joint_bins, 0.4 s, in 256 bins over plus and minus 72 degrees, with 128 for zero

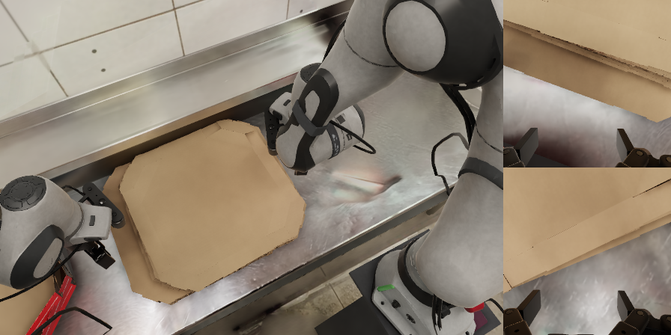R joints 9 22 -2 -153 5 176 -65, 404 -266 90, 3 0 -100, 92 -40 3, 85. L joints 30 25 -22 -149 55 169 25, 404 291 92, 2 0 -100, -94 -34 -2, 86. Camera 6 75 988, 42 -22 -88, -45 -89 0

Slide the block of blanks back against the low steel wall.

126 144 128 137 120 135 113 247 119 144 138 140 146 132 134 248
